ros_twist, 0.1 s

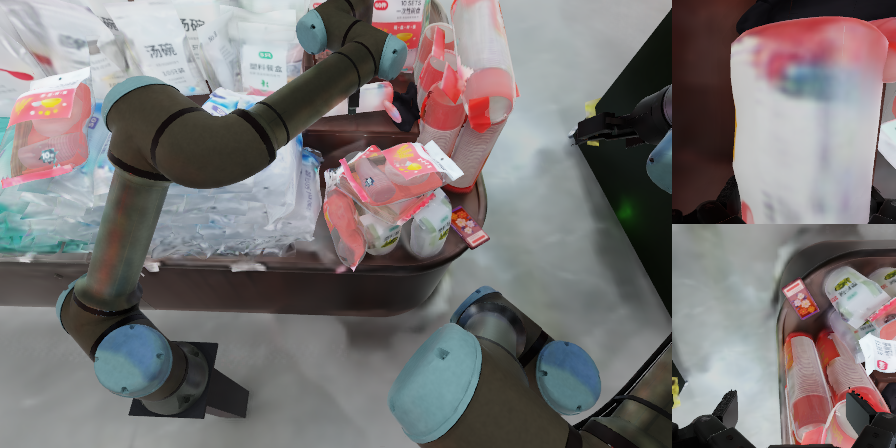R 371 -440 538, 47 1 -88, 1 100 1, 87. L 694 8 317, 0 0 -100, -99 -11 0, 88. Camera -120 27 1046, 50 1 -86, 4 -100 1

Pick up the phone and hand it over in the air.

right_twist: {linear: {x: 0.000, y: 0.000, z: 0.000}, angular: {x: 0.00, y: 0.00, z: 0.00}}
right_gripper: {position: 0.087}
left_twist: {linear: {x: 0.002, y: -0.001, z: 0.028}, angular: {x: 0.00, y: 0.00, z: 0.00}}
left_gripper: {position: 0.087}
